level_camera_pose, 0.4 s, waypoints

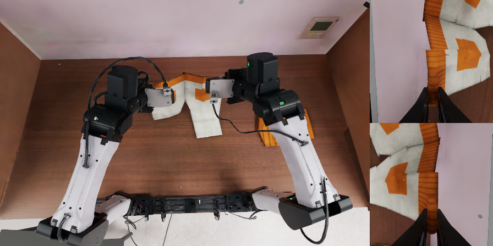R 123 547 360, -41 62 67, -4 -74 67, 12. L -103 546 332, 25 62 74, 9 75 -65, 12. Camera 901, 1 93 36, 100 -1 0
R531637340459562567496426567012 L474636333525562574509575435012

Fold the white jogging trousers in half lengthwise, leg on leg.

R530614343461544581501412548000 L471613338524543587506589455000
